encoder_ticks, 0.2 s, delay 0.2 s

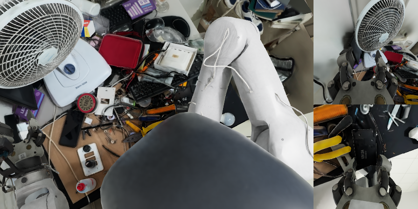R joints 17 -70 -56 -138 134 12 -66, 173 -171 54, 17 -17 -97, -60 -80 3, 61. L joints 83 -64 -91 -138 61 7 -43, 474 210 413, 96 -26 -4, -26 -97 0, 60. Camera 166 -6 1009, 18 -15 -97, -63 -78 0
2239,1246,1414,479,3570,2184,1294,61,2991,1317,1013,474,2736,2132,1559,60

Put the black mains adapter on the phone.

2308,1291,1435,468,3612,2249,1345,39,2991,1317,1013,474,2736,2132,1559,62
